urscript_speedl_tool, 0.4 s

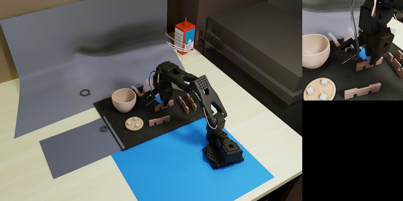R 38 728 821, 1 100 0, 46 -1 -89, 3. Camera 758, 0 66 75, 100 0 0

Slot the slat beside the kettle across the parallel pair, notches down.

speedl(in_tool([0.088, 0.025, -0.075, 0.18, -0.02, -0.02]), a=5)
rq_move(255)
